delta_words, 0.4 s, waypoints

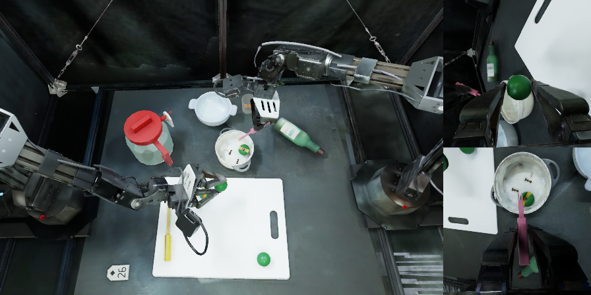R 89 664 392, -21 94 -25, -3 25 97, 13. L -12 700 233, 85 47 24, -34 84 -42, 35. Camera 811, -1 90 44, 100 1 0

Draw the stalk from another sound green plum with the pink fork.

R left 18 down 22 near 16 tipaway 13 ccw 3 tipright 14 close 13 L down 20 near 40 tipnear 19 cw 1 tipleft 6 close 3
